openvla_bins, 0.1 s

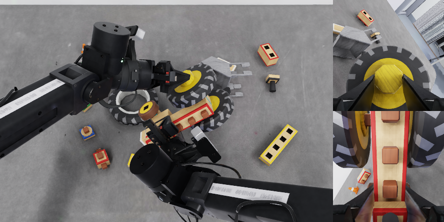R 12 31 665, 2 -61 79, 56 67 50, 31. L 30 -72 627, 84 -4 54, 54 17 -83, 34. Camera 716, 1 -51 -86

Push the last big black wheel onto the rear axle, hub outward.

128 128 128 128 128 128 0 129 129 129 128 128 128 0
